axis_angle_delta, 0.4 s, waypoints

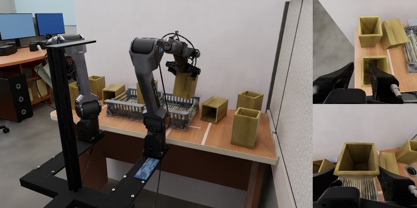R 336 -171 226, 72 1 -69, -10 -99 -12, 91. L 266 459 167, 47 -3 -88, -7 -100 0, 39. Camera -770 -462 515, 87 35 -36, 37 -93 0

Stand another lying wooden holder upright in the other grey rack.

right position: 1.0 0.8 -0.7; rotation: -0.76 -0.18 0.62 8.6; gripper: 4.9
left gripper: 3.8
